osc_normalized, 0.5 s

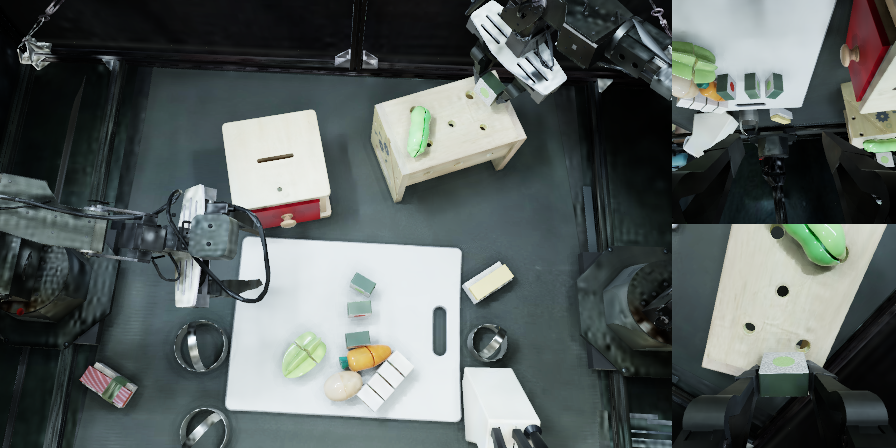R 304 -204 166, 4 2 -100, 77 64 4, 36. L 25 128 165, 6 -75 -66, 100 2 7, 61. Camera -150 17 903, 29 0 -96, 5 -100 1

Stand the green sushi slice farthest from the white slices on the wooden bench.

[0.011, 0.003, -0.012, 0.008, -0.003, 0.006, 0.24, 0.000, 0.000, 0.000, 0.000, 0.000, 0.000, -1.00]
